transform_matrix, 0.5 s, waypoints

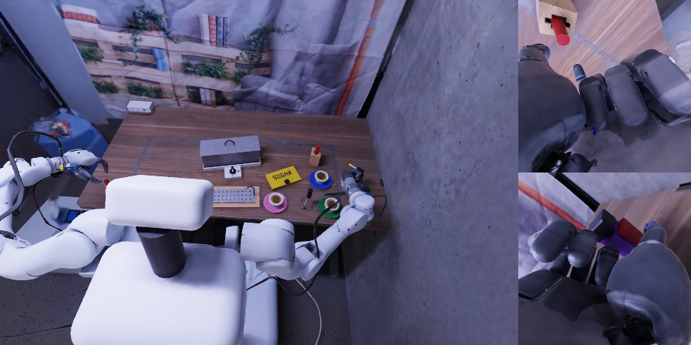R 561 -606 65, 70 -69 -20, -70 -72 5, 60, tips -57 -129 242, -52 -199 241, -19 -135 144, 4 -133 147, 21 -137 140. L 378 535 169, 4 9 -100, 100 -8 3, 39, tips -83 142 217, -83 191 217, -35 142 114, -14 142 109, 7 145 107. Camera -238 -211 1100, 60 6 -80, 10 -100 0
right matrix: 0.177 -0.696 0.696 0.561 -0.104 -0.717 -0.690 -0.606 0.979 0.050 -0.200 0.065; gripper: 0.060; thumb: -0.057 -0.129 0.242; index: -0.052 -0.199 0.241; middle: -0.019 -0.135 0.144; ring: 0.004 -0.133 0.147; little: 0.021 -0.137 0.140
left matrix: 0.073 0.997 0.040 0.378 0.993 -0.076 0.087 0.535 0.090 0.033 -0.995 0.169; gripper: 0.039; thumb: -0.083 0.142 0.217; index: -0.083 0.191 0.217; middle: -0.035 0.142 0.114; ring: -0.014 0.142 0.109; little: 0.007 0.145 0.107

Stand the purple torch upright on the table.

right matrix: 0.183 -0.694 0.696 0.552 -0.103 -0.718 -0.688 -0.598 0.978 0.054 -0.203 0.065; gripper: 0.062; index: -0.052 -0.198 0.241
left matrix: 0.074 0.997 0.039 0.378 0.993 -0.077 0.088 0.535 0.091 0.033 -0.995 0.169; gripper: 0.040; thumb: -0.083 0.143 0.217; index: -0.083 0.190 0.217; middle: -0.035 0.142 0.113; ring: -0.014 0.141 0.109
